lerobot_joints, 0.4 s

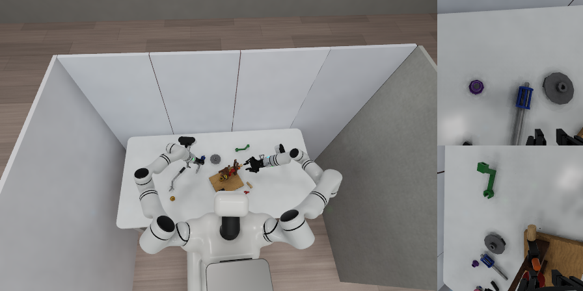R joints 42 71 -139 -64 131 49 50, 396 -153 147, 18 64 -75, -80 -34 -49, 24. L joints -61 -88 -42 -55 -88 53 164, 451 119 94, 19 -29 -94, -24 -94 24, 22. Camera -120 43 1356, 48 -3 -88, -4 -100 1
{"right_j1.pos": 41.6, "right_j2.pos": 71.0, "right_j3.pos": -138.8, "right_j4.pos": -64.2, "right_j5.pos": 130.6, "right_j6.pos": 49.5, "right_j7.pos": 50.1, "right_grip.pos": 39, "left_j1.pos": -60.7, "left_j2.pos": -88.3, "left_j3.pos": -42.2, "left_j4.pos": -54.6, "left_j5.pos": -88.3, "left_j6.pos": 52.8, "left_j7.pos": 163.6, "left_grip.pos": 36}

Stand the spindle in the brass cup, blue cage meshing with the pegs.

{"right_j1.pos": 41.6, "right_j2.pos": 71.0, "right_j3.pos": -138.8, "right_j4.pos": -64.2, "right_j5.pos": 130.6, "right_j6.pos": 49.5, "right_j7.pos": 50.1, "right_grip.pos": 39, "left_j1.pos": -60.4, "left_j2.pos": -88.3, "left_j3.pos": -36.4, "left_j4.pos": -60.6, "left_j5.pos": -78.2, "left_j6.pos": 47.4, "left_j7.pos": 158.7, "left_grip.pos": 36}
